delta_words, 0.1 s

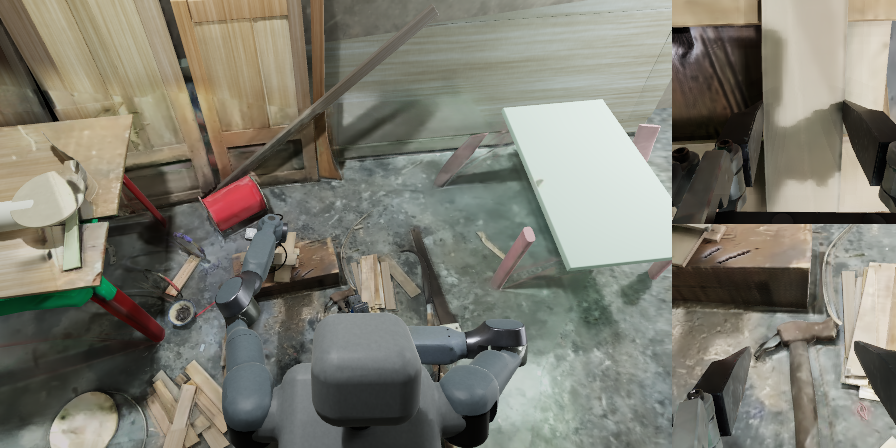R 36 1351 513, -22 71 67, 95 0 32, 66. L -281 1469 758, -15 98 12, 7 -11 99, 46. Camera 1604, -1 85 53, 100 1 0

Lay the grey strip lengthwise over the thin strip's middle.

R right 0 tipaway 0 open 1 L left 2 down 6 near 4 tipaway 0 close 40
